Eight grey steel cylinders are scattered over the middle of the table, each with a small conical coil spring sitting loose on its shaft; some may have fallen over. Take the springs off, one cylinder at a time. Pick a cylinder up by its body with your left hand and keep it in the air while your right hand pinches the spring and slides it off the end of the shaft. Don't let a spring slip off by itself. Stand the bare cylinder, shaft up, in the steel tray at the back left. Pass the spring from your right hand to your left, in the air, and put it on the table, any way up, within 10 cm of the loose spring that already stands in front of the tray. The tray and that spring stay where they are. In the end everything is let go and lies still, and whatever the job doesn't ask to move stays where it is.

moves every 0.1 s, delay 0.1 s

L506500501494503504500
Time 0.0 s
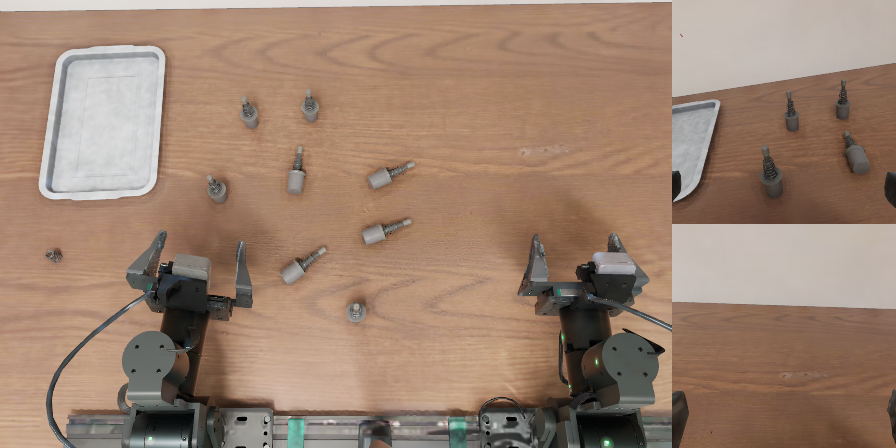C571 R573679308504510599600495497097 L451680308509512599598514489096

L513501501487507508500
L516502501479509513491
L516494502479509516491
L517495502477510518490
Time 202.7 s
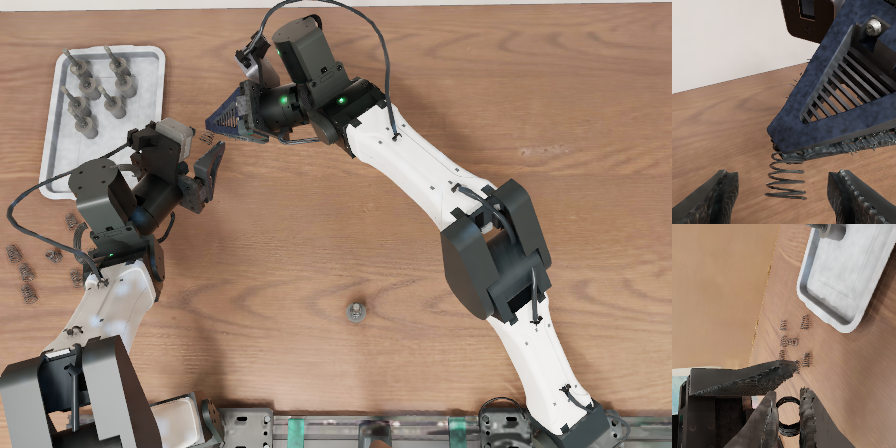C571 R450678349408538497536590526014 L450680346544528585589500454042

hold
L500500500500500500483
L500501500500500500483
L500501500500500500477
L500500500500500500484
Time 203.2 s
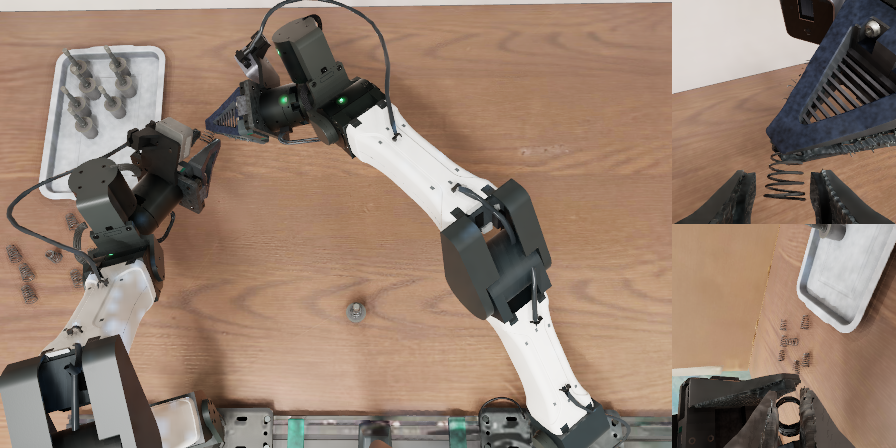C571 R450678349408538497536589526014 L450680346545527585589499454022

L499500501500499501491
L499499501501499501492
R500500500500500500537 L499499501501499501492
R501499500500500500537 L499500501500499501492
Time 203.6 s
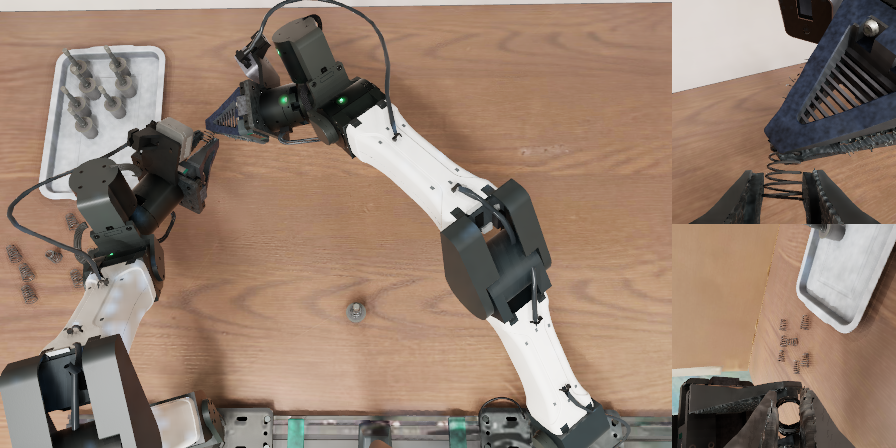C571 R450678349408539497537589526026 L450680346545527585588499453018

R501499500500500500524 L491509483
L482518465501499502490
R517475503503498503494 L464527449497488503490
R534450507507496506494 L450528443495478504490
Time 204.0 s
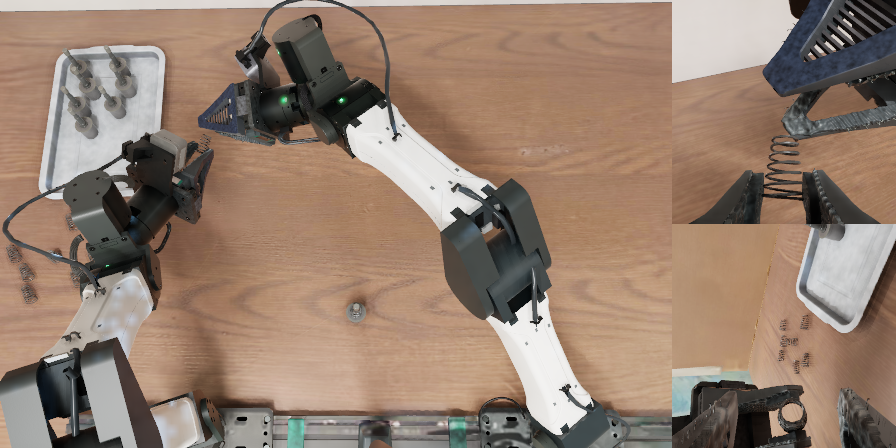C571 R450679349408539496537589525048 L446684341543529586590498456018

R555448507509496505489 L444523443494472504490
R569444504513497504492 L440524443493469504490
R573456490521498499500 L440525443492468503490
R570475479526498495500 L440525443492468504490
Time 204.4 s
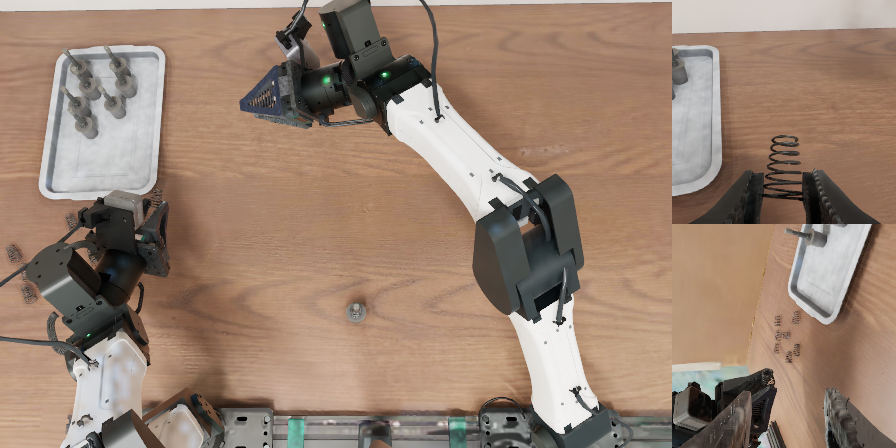C571 R471670353409541500539587529037 L425691320512536592599495489018

R568491470529496492500 L441525443492468504490
R569498467531496490500 L442526442491468504490
R572498467533496490500 L445529442490469502490
R574496467534495490500 L447532441489469500490
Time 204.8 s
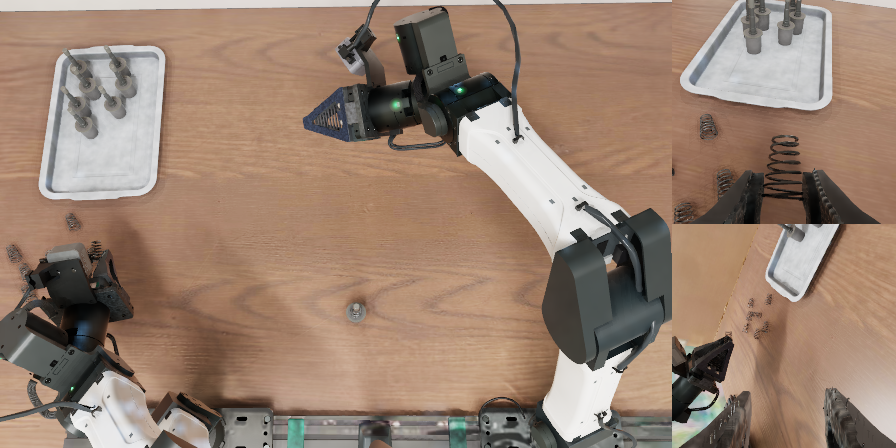C571 R490671344412547507545576547037 L406696305482542589597496522018

R573496467534495489500 L445532453486473500490
R572499466533494489500 L443533464483476500490
R567498463533492492500 L454537489480485498490
R564496460532490494500 L466541508479491495490
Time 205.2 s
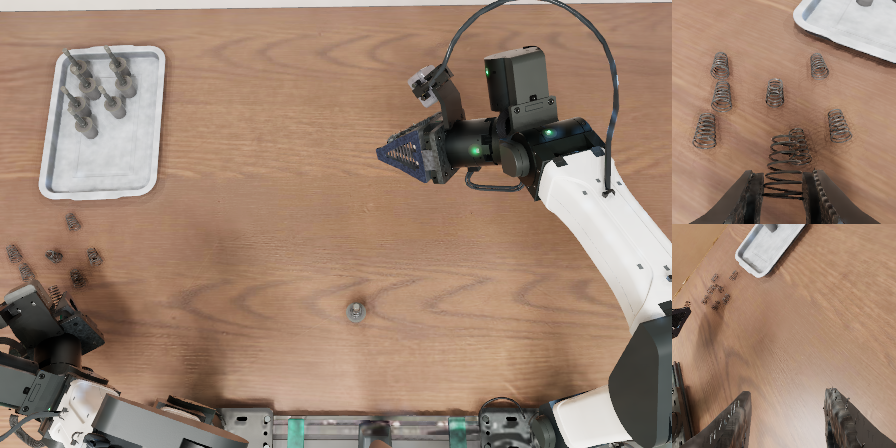C571 R514671334417553520550554567037 L389706292462555574588496548018

R562496460532490494500 L481541515480496493490
R561496462534490493500 L487535513483497493490
R556497466533491493500 L489518504489496498490
R551497468532491493500 L493510498494496500490
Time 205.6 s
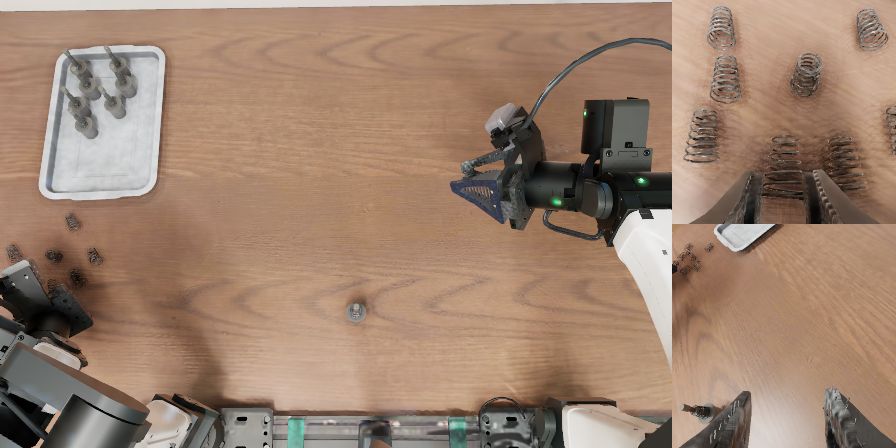C571 R538671324421553532552529580037 L383718298467570563587498549018

R539493473531491495500 L497505494496497500490
R529489477531491497500 L498504495497498500490
R512495489518492497500 L498503496498498501490
R499504499504495496500 L498503496498498501490
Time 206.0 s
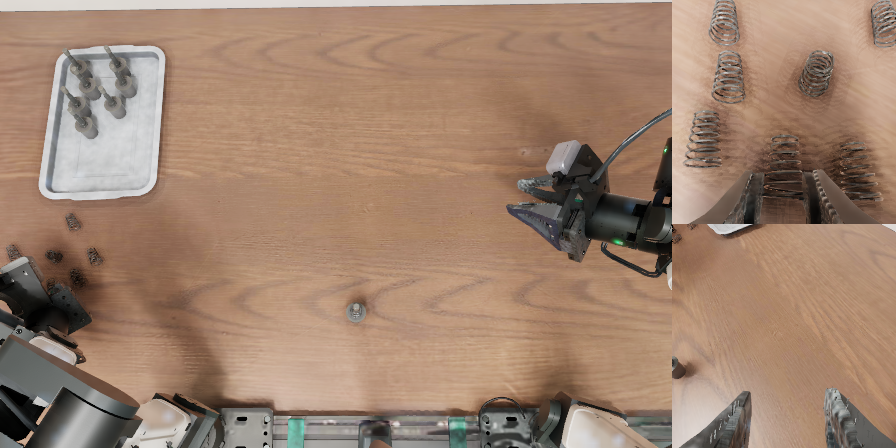C571 R554670317424549543550502587037 L383719298466572561587498550018

R494505501499497498500 L499503495498498500490
R496503501 L499503496
R498498500 L499502496
R498497499 L499503496
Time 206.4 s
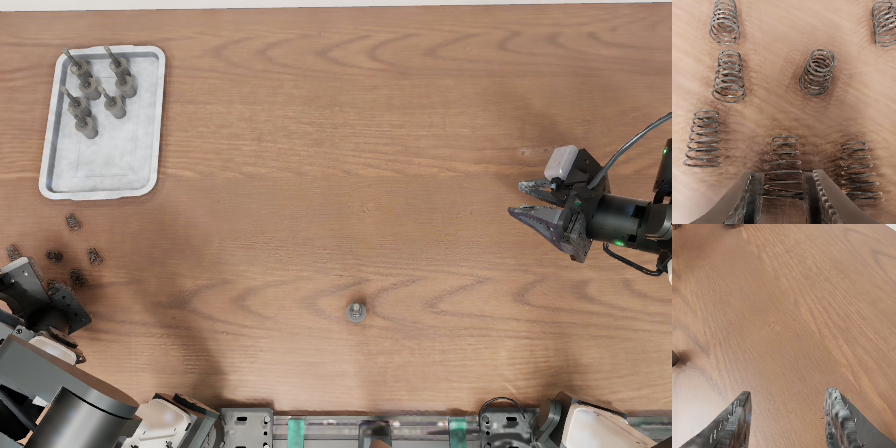C571 R553672318424551540548502588037 L383719298466572560586498550018

R498497499 L499503496
R498497499 L499503496
R497497499 L499503496
R497497499 L499502496
R498497499 L499502496
R498497499 L499502497
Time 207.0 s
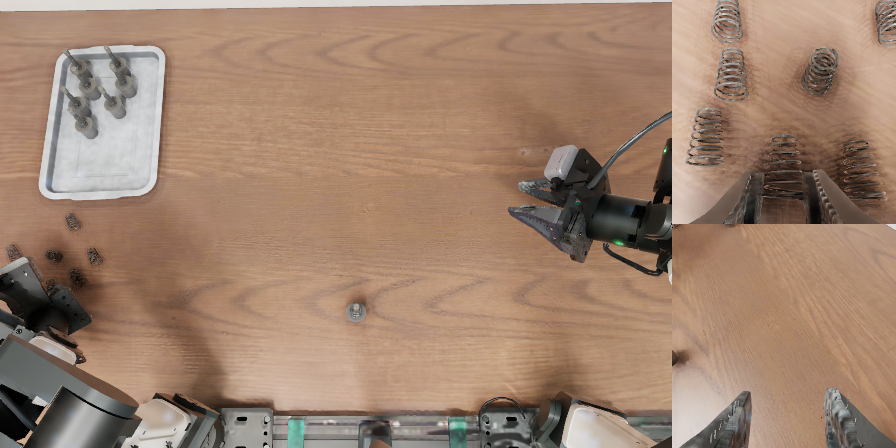C571 R553672318424551540548502588037 L382719298466572560586499551018

R498497499 L500502497
R497497499 L500502497
R498497499 L500502497
R498497499 L500501497
R498497499 L500501498
R498497499 L500501498
R498497499 L500501498
R498497499 L500501498
R498497499 L500501498
R498497499 L500501498
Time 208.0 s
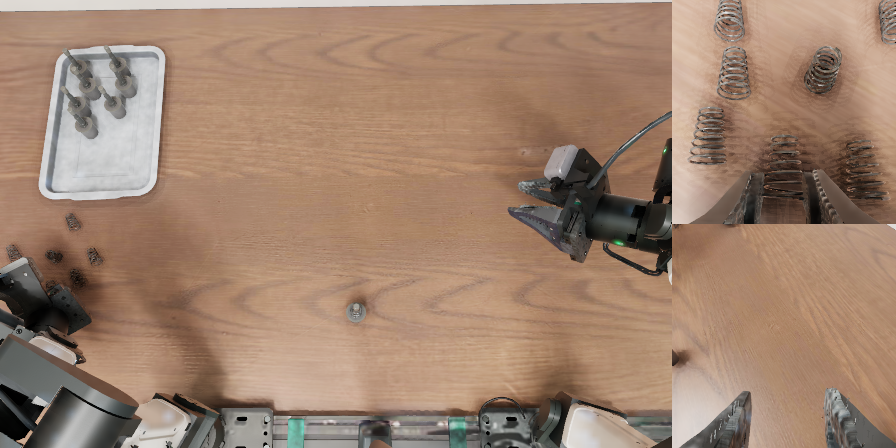C571 R553672318424551540548502588037 L382719298465573559586499551018

R498497499 L501501499
R499497499
R499497499
R499497500
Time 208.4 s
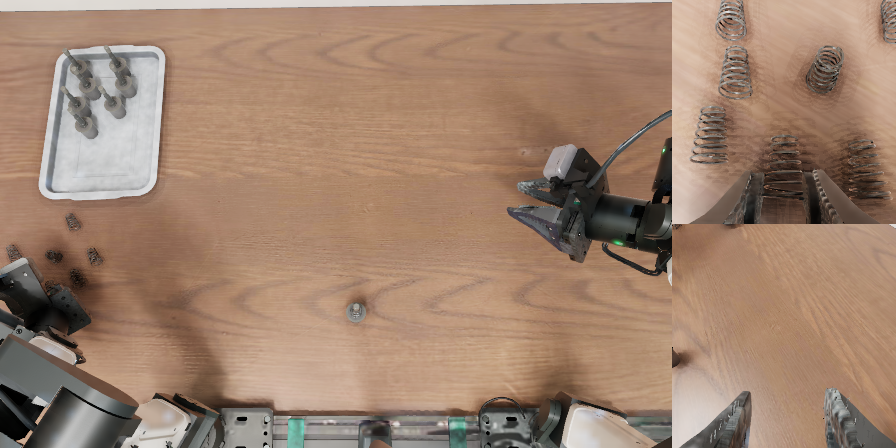C571 R553672318424551540548503587037 L382720298465573559586500551018

R499497500
R499497499
R499497499 L499500500500500501515
R499497499 L497498501501500502515
R499497499 L498498501501500501511
R499497499 L499499501
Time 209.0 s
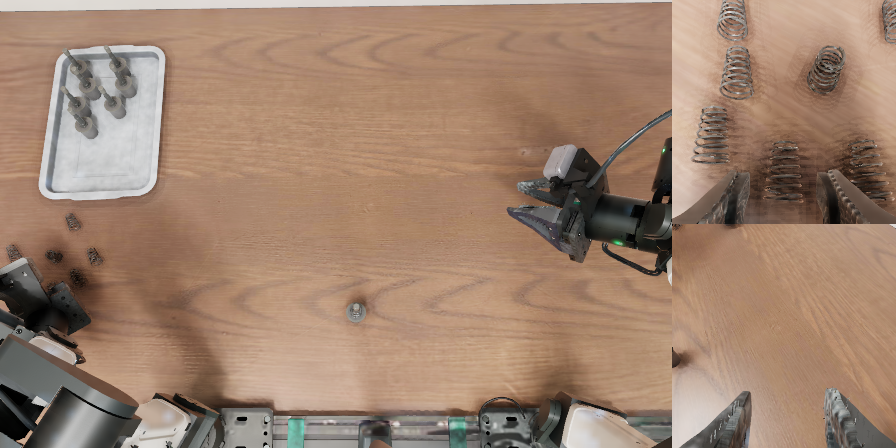C571 R553672318424551540548503587037 L382719298465573559586500552031

R499497500 L501480499503502503500
L503461497506504504500
L522454494510512503500
L537456494513519503500
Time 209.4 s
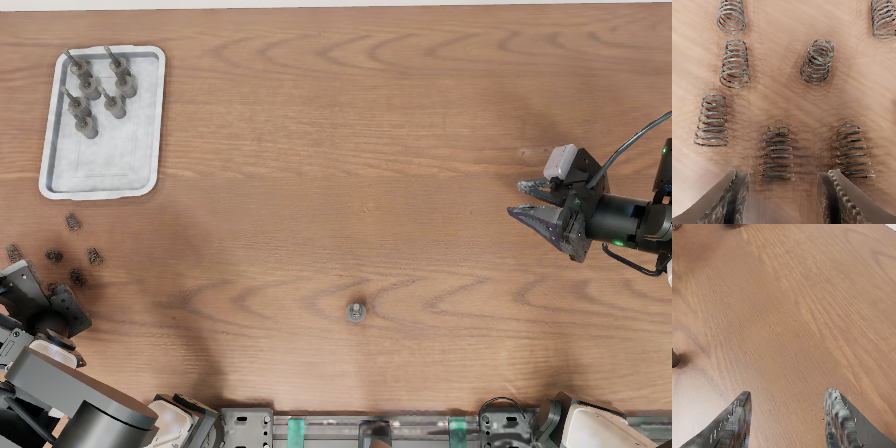C571 R553671318424551540548502588037 L384715295467573559586498551032

L553470499515528501500
L564484503516535500500
L570491506518539500507
L570490507520541502507
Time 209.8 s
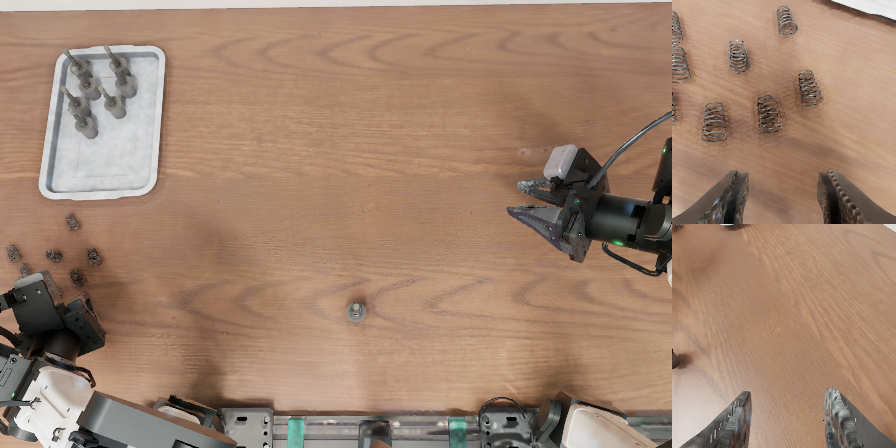C571 R553671318424551540548502588037 L399708292484568572594489531033

L572488508522542502505
L572487509523543503500
L564484509524542506500
L554480509525540509500
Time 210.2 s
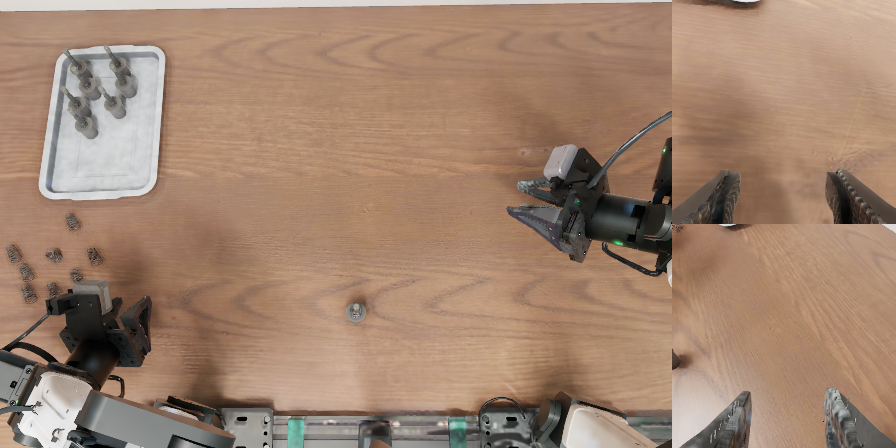C571 R553671318424551540548502588037 L422707292521557580597478491040

L557483505526538508506
L561488501526536505506
L564492498525535503505
L564493496523534501500
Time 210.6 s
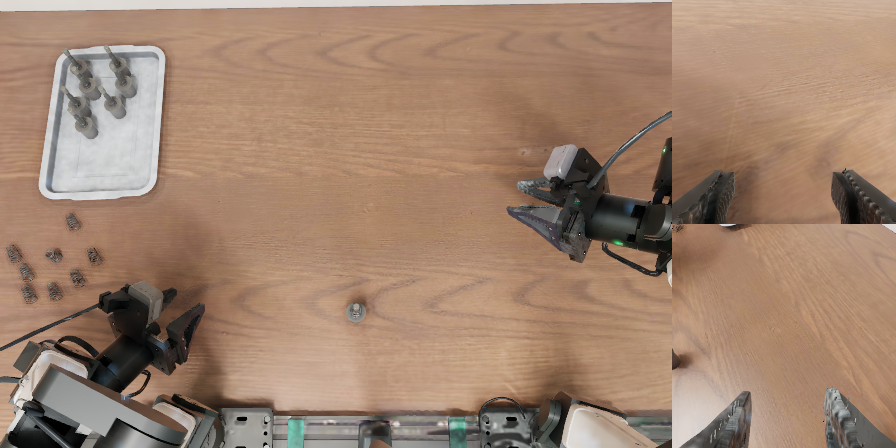C571 R553671318424551540548502588037 L443706292555543572583480449046

L562492496521532498500
L560492495518530495500
L557491494516529493505
L555489493513527491505
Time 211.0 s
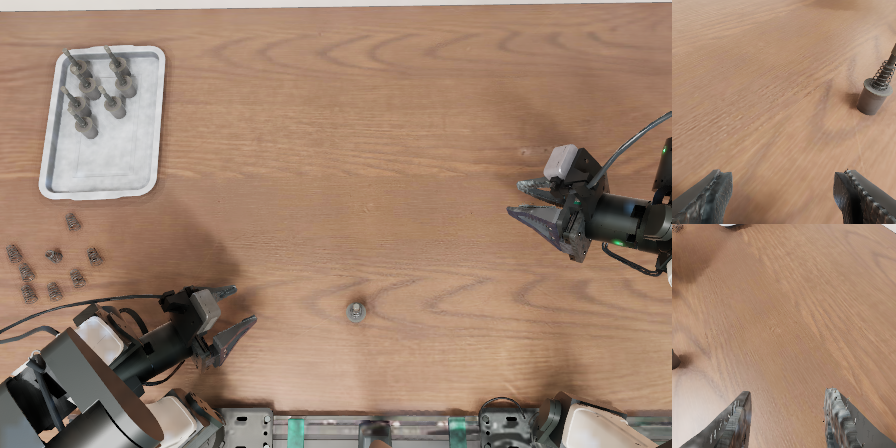C571 R553671318424551540548502588037 L466706290583532546550496413050

L552490492509526490500
L551491489503525488500
L546500488496522492500
L542510487488519496500
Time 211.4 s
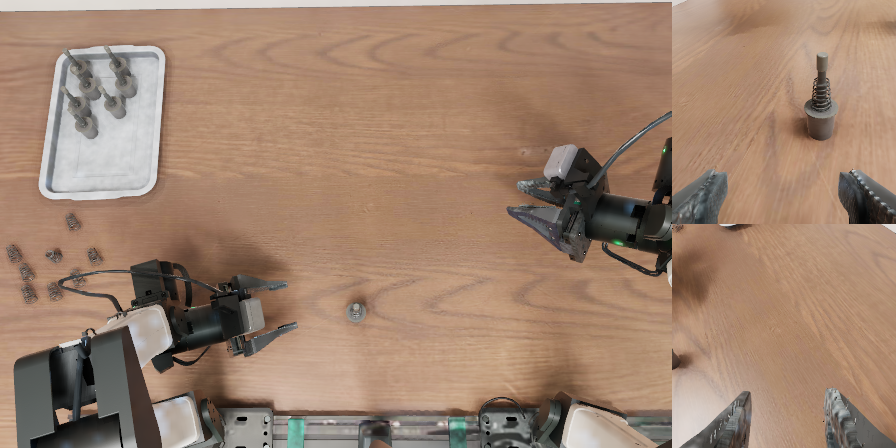C571 R553671318424551540548502588037 L480706290593526525522514403052

L535513493484515498500
L529512500485512501500
L517506504489506501500
L508500506495502500500
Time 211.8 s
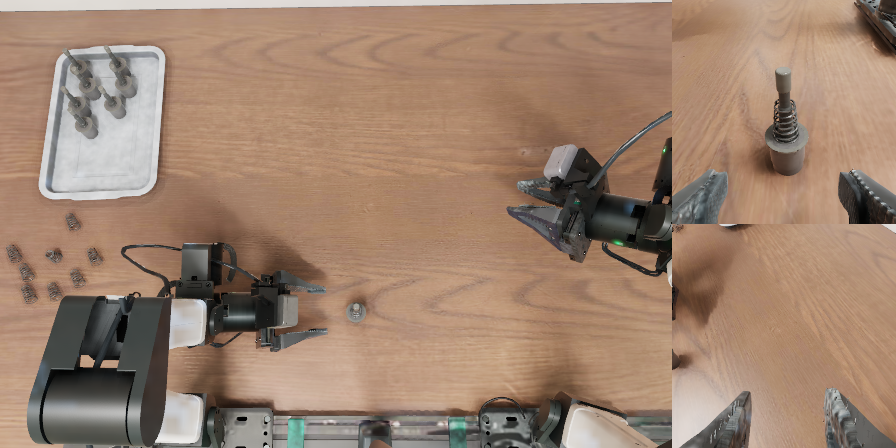C571 R553671318424551540548502588037 L492710289596527505503506400052

L502499502497500499500
L502498500
L502498500
L502498500
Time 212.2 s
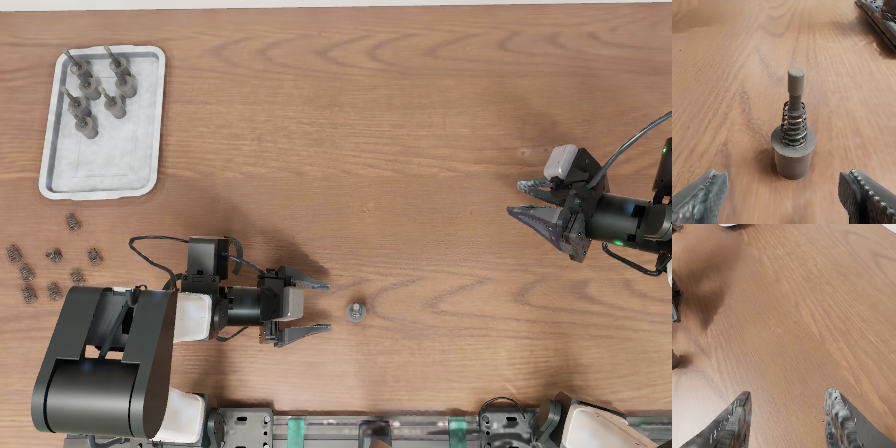C571 R553671318424551540548502588037 L492710290596528504503502400052

L502498499
L502498499
L502498499
L502498499
L502498499
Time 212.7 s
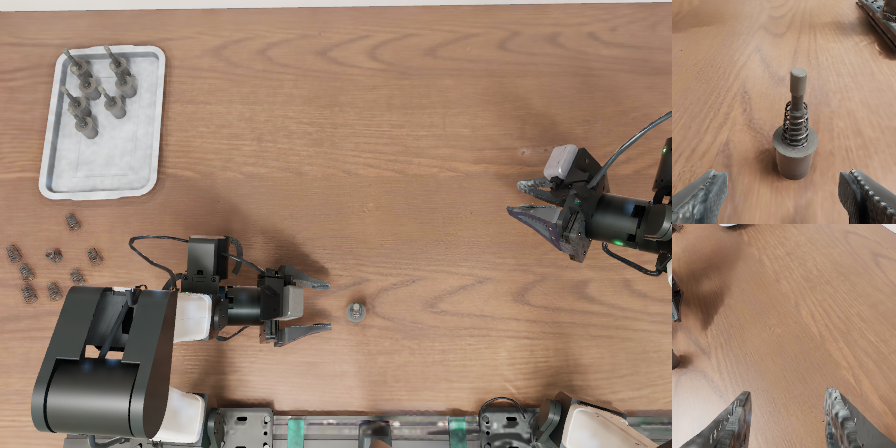C571 R553671318424551540548502588037 L492710290596528504503502400052

L501498499
L501498499
L501497500
L510502499500504499500
L520506498499508500500
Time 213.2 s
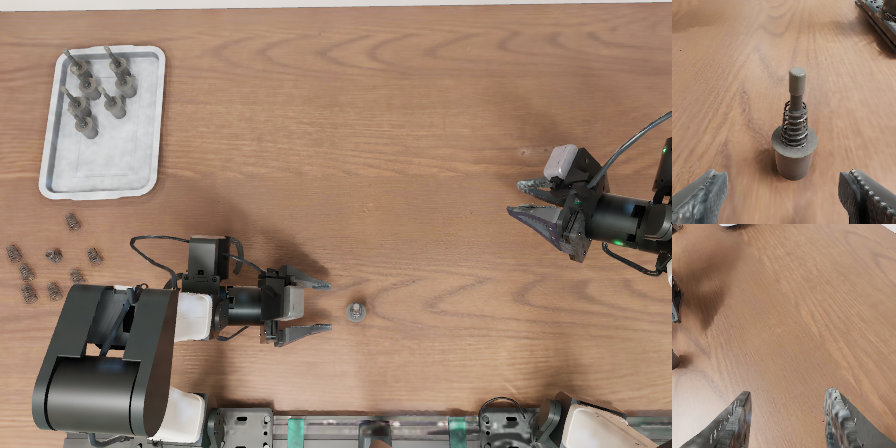C571 R553671318424551540548502588037 L493710290596528503502503400052

L524511496495509502500
L523513496494507503500
L520513497495506503500
L519513496494505504500
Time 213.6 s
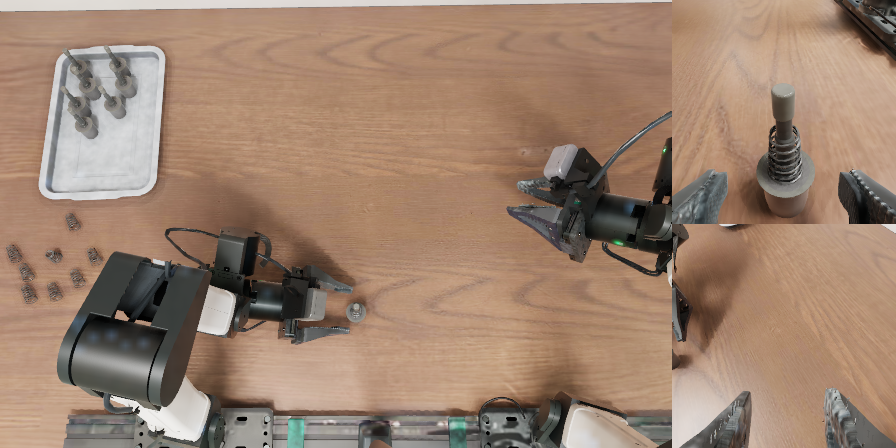C571 R553671318424551540548502588037 L501713288595529492491504401052

L512509498496502503483
L506505501498500502483
L500504502498498502460
L499504501498498502464
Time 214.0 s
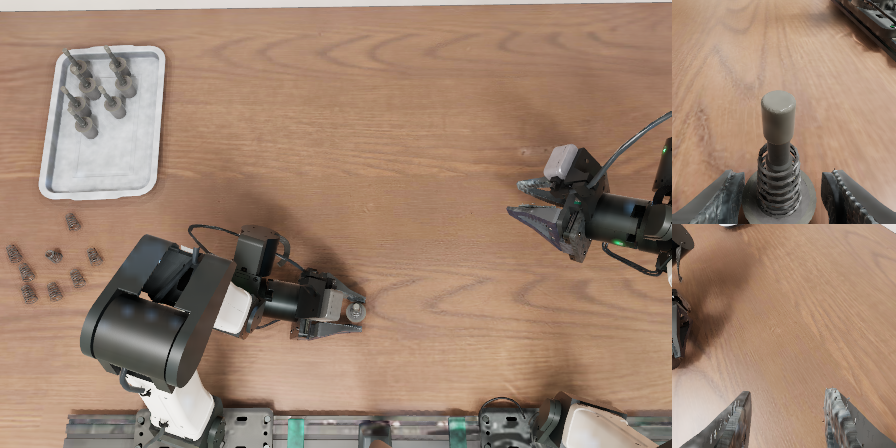C571 R553671318424551540548502588037 L505716288595530488487501401031

L499504501499499502475
L499504500499499502475
R487508505498496496500 L500479499500501496475
R473516510495492493500 L501455497499504490490
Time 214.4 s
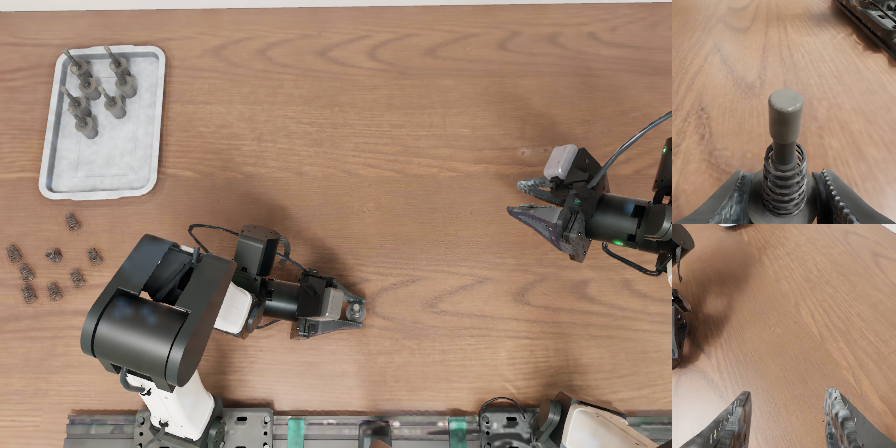C571 R551671318423551540546501589037 L505716287594531488487498401026

R451518513494485492500 L493441522502494492490
R438520514492482491500 L486435548506485495490
R431519513493481491500 L479441566505478498490
R431518514494483492500 L477448571503475500490
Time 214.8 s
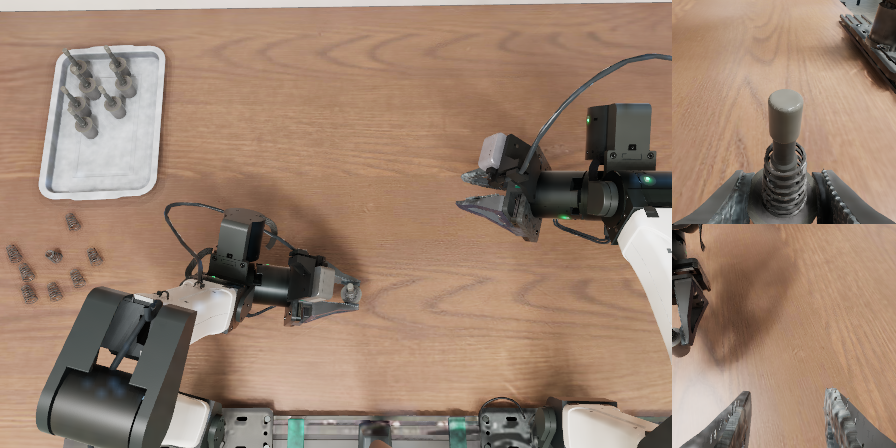C571 R533673321420556522526500597037 L502701295596527497496500400026

R436518512495487494500 L477457567500476501490
R439518509495491496500 L478460563498476501490
R452518504494495498500 L477462555501478502490
R462518501493499499500 L476463549503479502490
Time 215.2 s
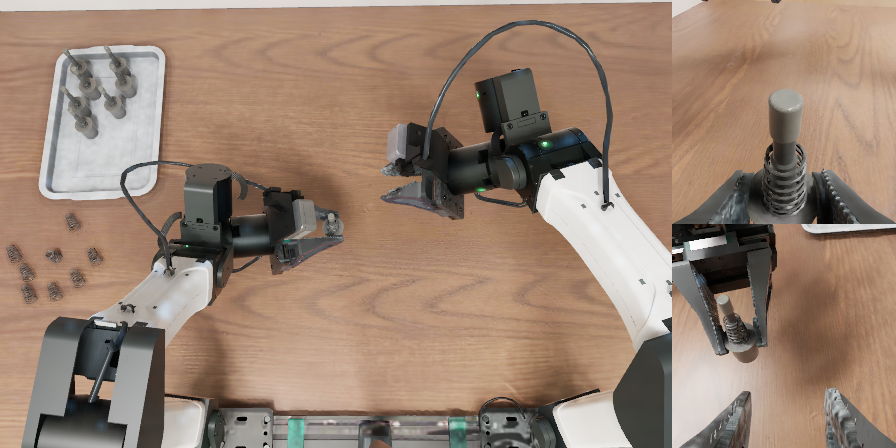C571 R506675324419558504505500600037 L495688319593529523523501403026

R482510501495502499500 L488482528500487502490
R494501501497503498500 L500502509496495502490
R502501503499503498500 L503506500496499501490
R503502503500503498500 L502504500
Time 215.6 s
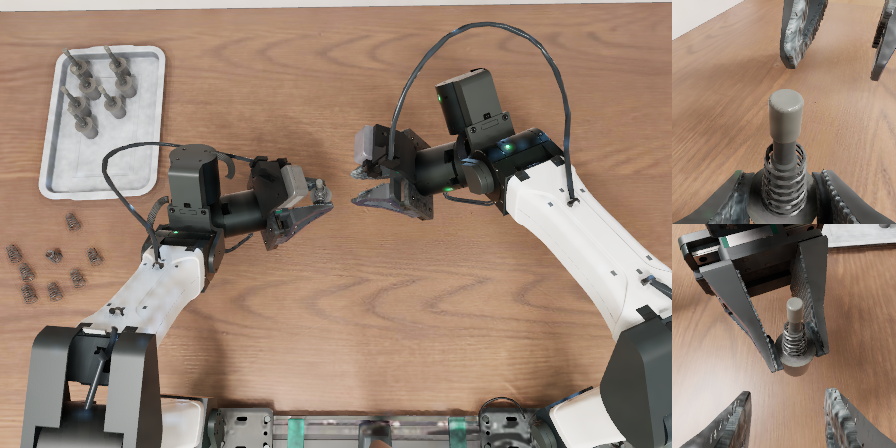C571 R501675323418557502504502600037 L493686325590531531533501406026

R503504502499502498500
R503504502499502498500
R503504502
R503504502
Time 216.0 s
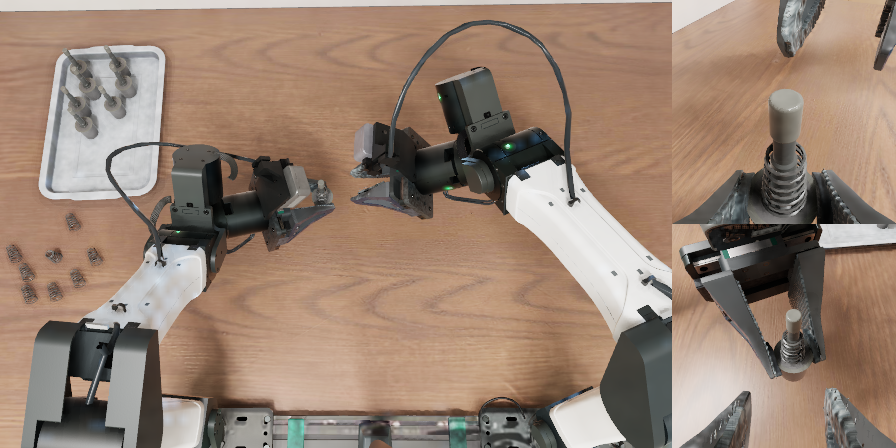C571 R501675324418557503505503600037 L493687325590532531533499406026

R503504502
R503504502
R503504501
R502503501
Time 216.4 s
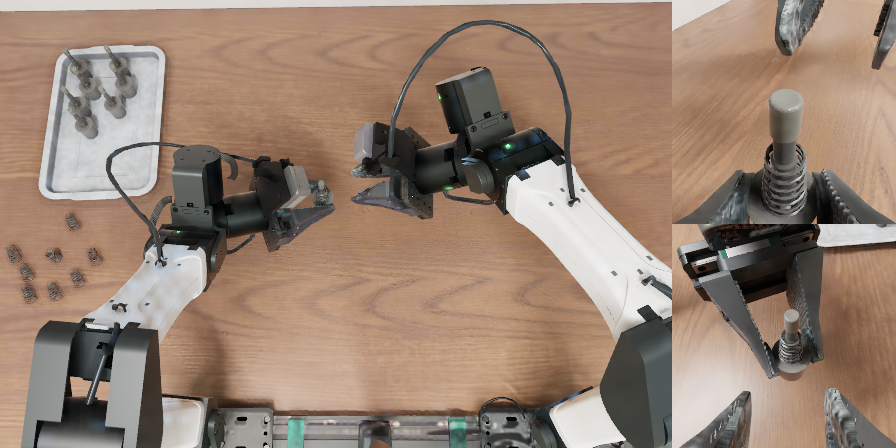C571 R501675324418557503505502600037 L493687325590532531533499406026

R502502501
R502502500
R502502500
R502502500
R502502500
R501502500
R501502500
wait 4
R486513502499500498500
R472524504497500497500
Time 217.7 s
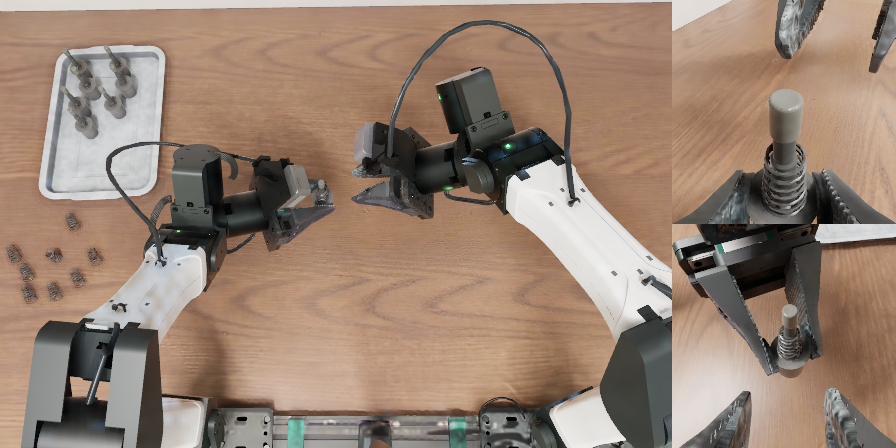C571 R501676324419558504506502600037 L493687325590532531533499406026

R464527504496500497500
R465527503494501497500
R479508503498502499500
R490493503501502501500
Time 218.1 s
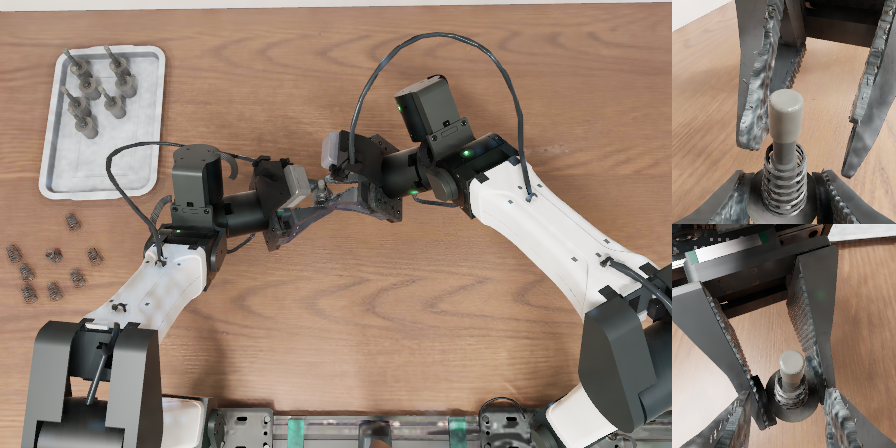C571 R491682325420560502505504600037 L493687325589532532534499406026

R494491502 L501499499
R494492501 L501498498
R495492501503500501500 L501498498
R495493501503500501500 L501498498
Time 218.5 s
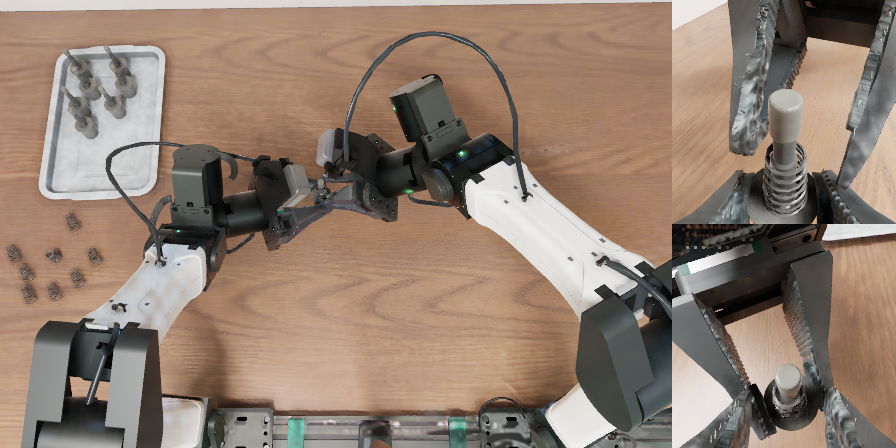C571 R491682325420560502507505600037 L493687325589533532534499406026

R495493501503499501500 L501498498
R495493501503499501500 L501498498
R495493501503499501500 L501498498
R495493500503499501500 L501498498
R496494500503499501500 L501498498
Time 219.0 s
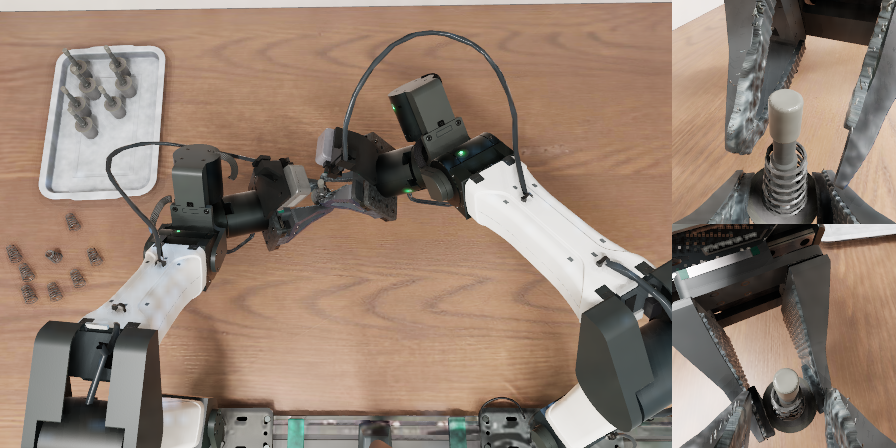C571 R491682325420560503507505600037 L493687325589533532534499406026

R496494500 L501498499
R496494500 L501498498
R496494500 L501498499
R496494500 L501498498
R496494500 L501499498
R496495500 L501498499
R498497499
hold
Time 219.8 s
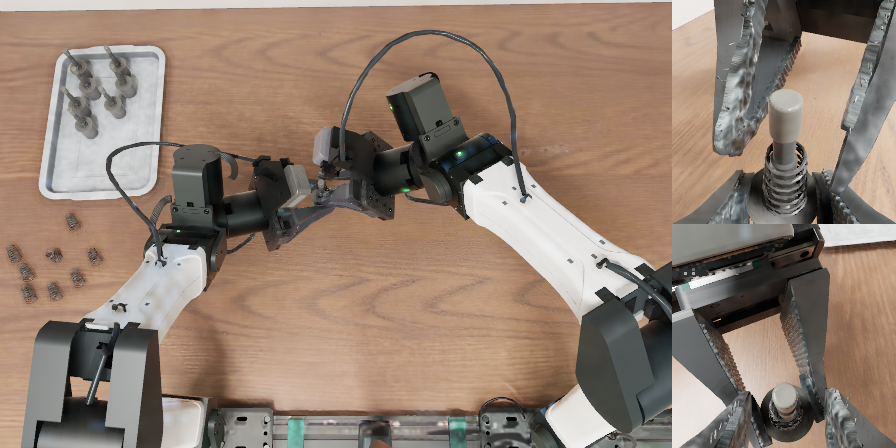C571 R490681325420560504507503600037 L493687325589532531534499406026

hold
R500499499500500500486 L500499499
R501500499499500500486 L499500500
R501500500500500500479
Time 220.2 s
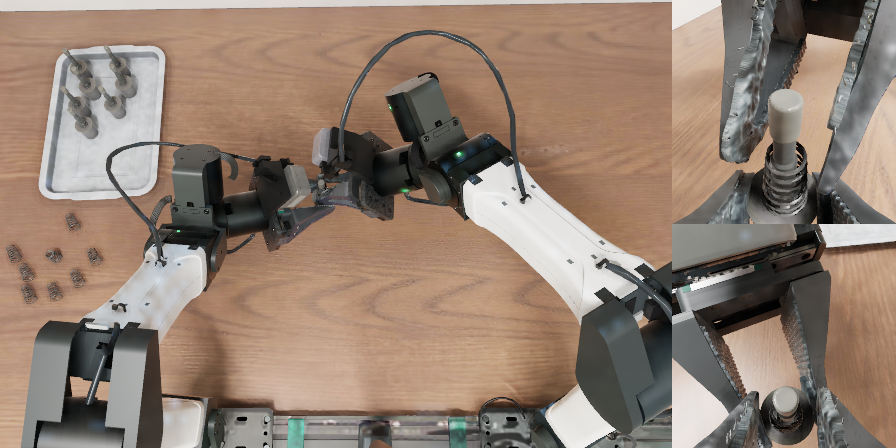C571 R490680325420560504506502600026 L493687325590532531533499406026

R502499501500500500485
R502499501500500500492
R501498501500500500493 L498501501
R501493501500500500494 L499502501
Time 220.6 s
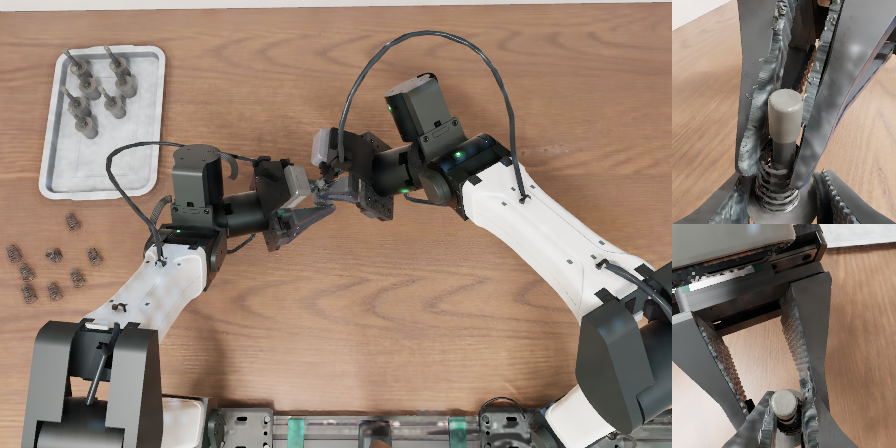C571 R489680325420560504506502600015 L493687325590532530532499405026

R502488500500500500494 L499503501
R502480500 L498510497498499501490
R502474501 L498517493497499501490
R501469502 L498519493497499501490
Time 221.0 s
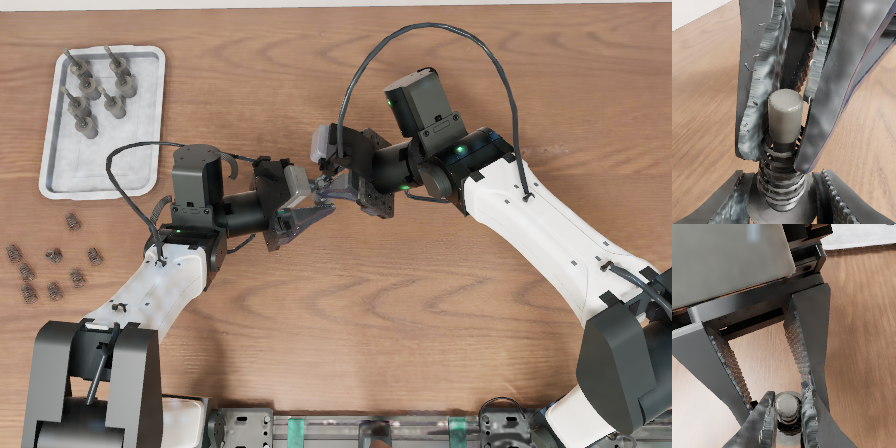C571 R490677325420561503506504600015 L493686325590531531532499405026

R501468501 L498520493496499501490
R502469501 L498521493495499501490
R502470501 L498523494495499501490
R508471503501499503490 L479518500496493501490
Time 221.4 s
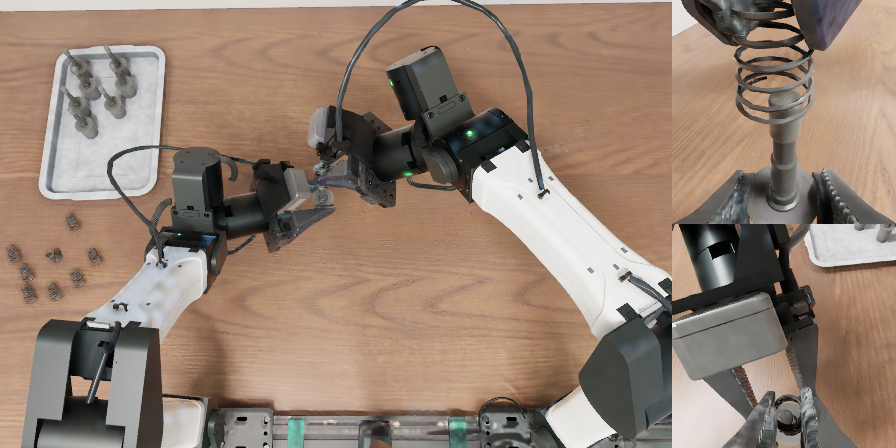C571 R489667325420560503506503600015 L493687325590531531532501405026

R514472505501497505490 L461512507497486501490
R501490505492500505490 L439510514497478501490
R487507508482503505490 L429509517498473501490
R476520510471508505490 L424515519496471500490
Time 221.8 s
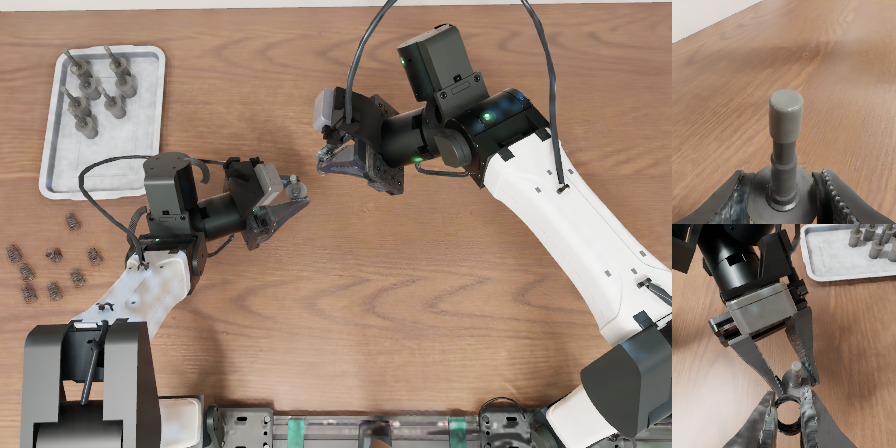C571 R490659326419558503506504600014 L480688329584531545547500412026

R473529514462512505490 L423521519494470500490
R472528513458515505490 L420517524495469500490
R472522512456516505490 L417514529496469500490
R472520512455516505490 L415514529496468500490
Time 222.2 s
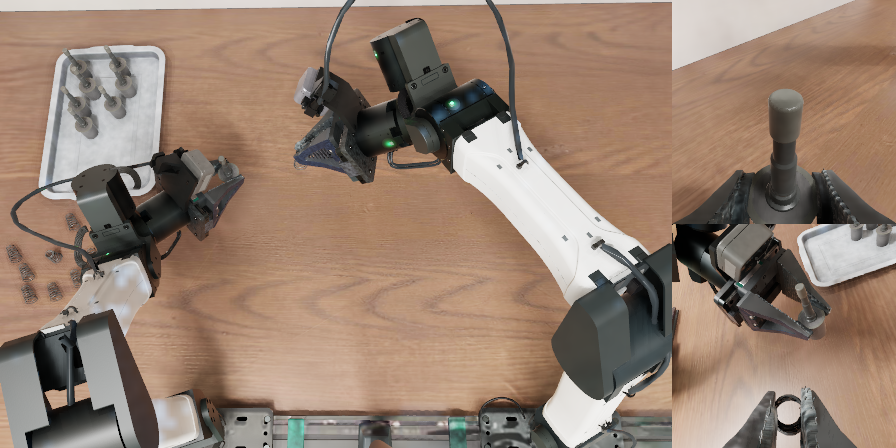C571 R482665331415553497517532593014 L455689337567529569571502430026

R472522512455516505490 L414513530496467500490
R472526513454517504490 L414516527495467499490
R471528513453517503490 L413519526495466498490
R466530516452516502490 L414521526495466498490
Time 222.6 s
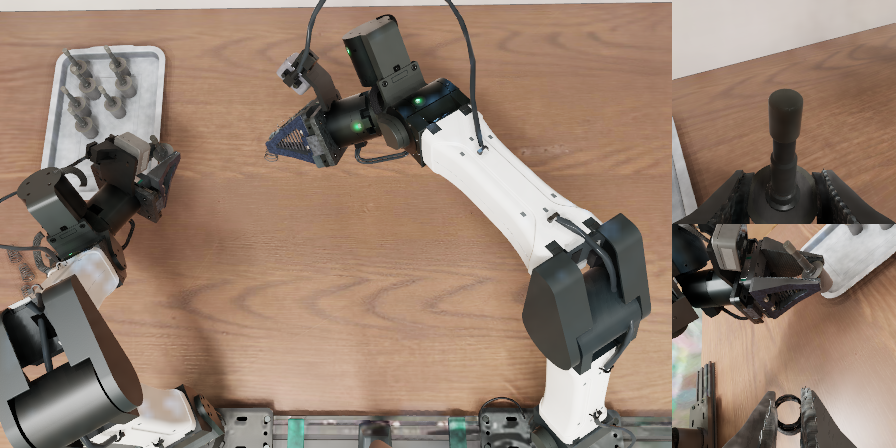C571 R472668337411545494528564572014 L429690347543529586589503455026

R462533518452516502490 L415522527495466498490
R460539523460516500490 L431528535496471498490
R460544527468516497490 L446532543496475498490
R466543524477512496490 L467541545496482497490
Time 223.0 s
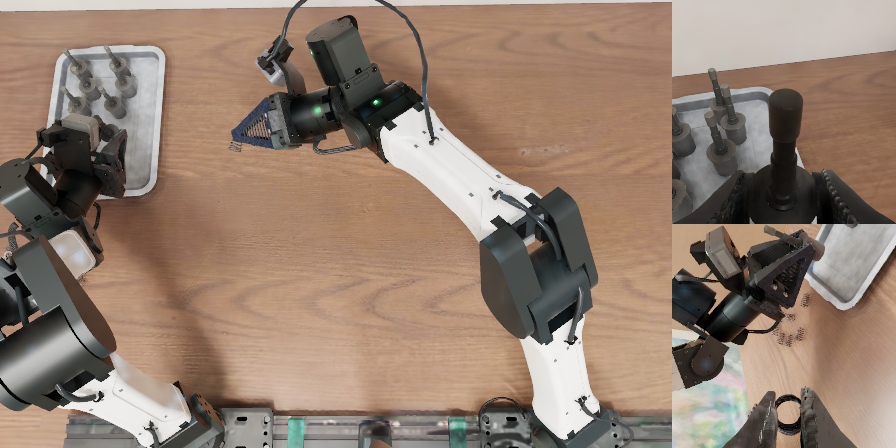C571 R459674343408539493533586540014 L407694358518529594598503481026

R473540522485509495490 L482545544496487498490
R487517515492506497490 L492544533496492498490
R497495509498504500490 L493541521495493498490
R501493506 L491528509496494499490
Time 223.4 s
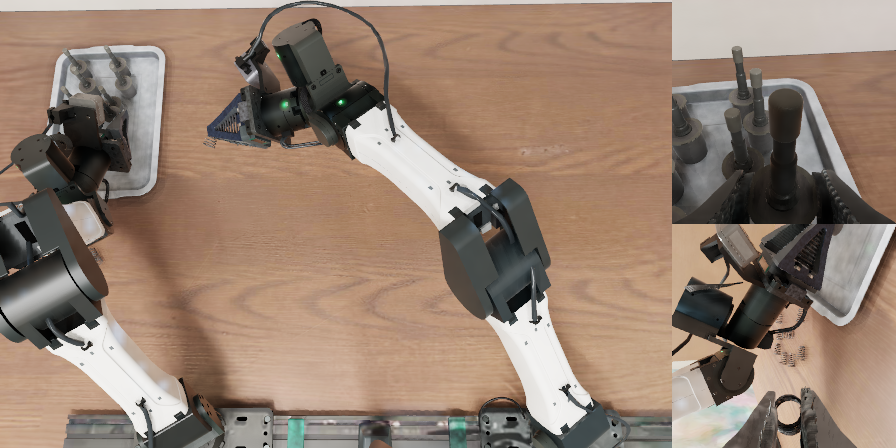C571 R450680348408539494537589527014 L403705372512531594599500488026

R502498504 L491518504498494500490
R502498504 L492511502499495501490
R502498504 L493510501498495500490
R502498504 L493512500497495500490
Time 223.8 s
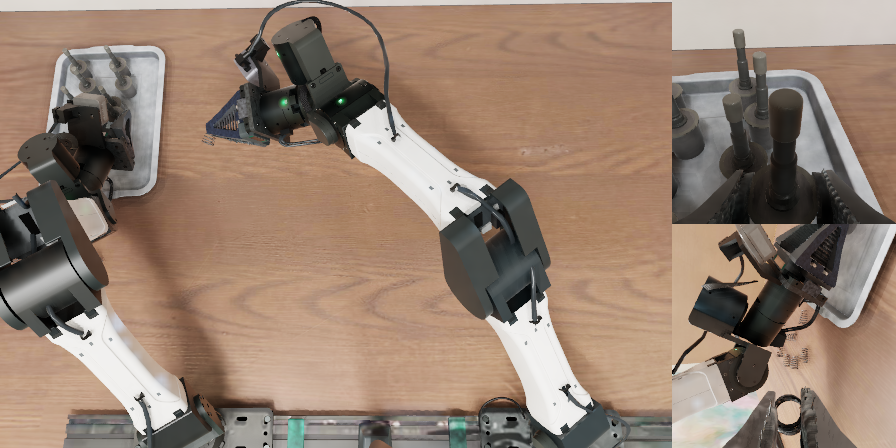C571 R450679348408539495537589526014 L403708373511531594599500489026

R502498504 L494512500498495500490
R502498504 L494512500498495500490
R502498504 L494513500497495500490
R502498504 L494513500497496500490
R502498504 L494513500497496500490
R502499503 L494513499497496500490
R502499502 L494514499497496500490
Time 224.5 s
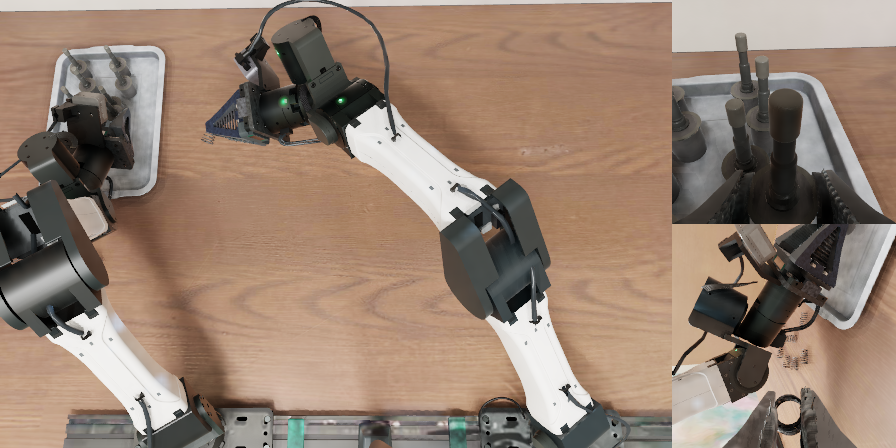C571 R450679348408539495537589526014 L402707374510531595599500489026

R502500502 L494514499497496500490
R502500502 L494514499497496500490
R502500502 L494514499497496500490
R502500502 L494514499497496500490
R502500501 L495512498497496500490
L496507499498497500490
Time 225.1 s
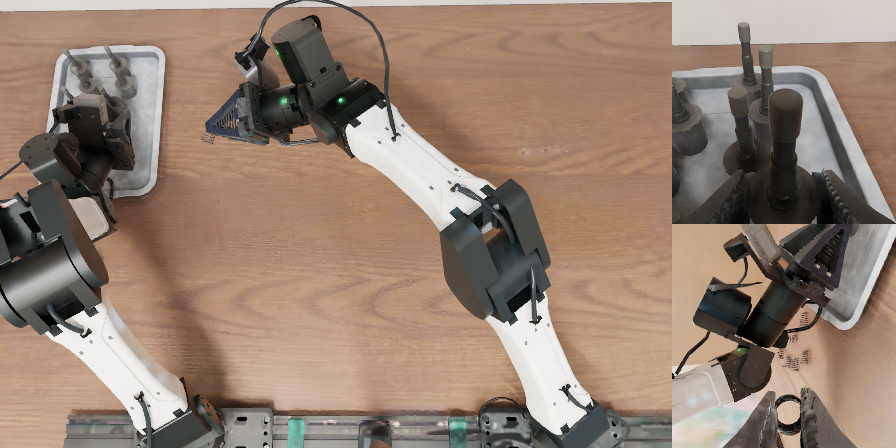C571 R450679348408539496537589526014 L402710374509532594600499491026

L498503499
L499502499
L500502499
L500502499
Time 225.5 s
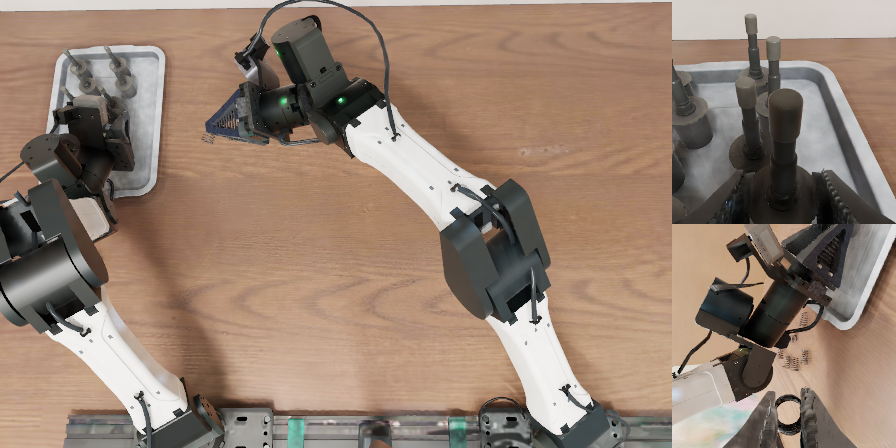C571 R450679349408539496537589526014 L401710373507533594600500493026

L500502499
L500502499
L500502499
L500502499
L500502499
L501502499
L501502499
L501502499
L501502499
L501502499
L501502499
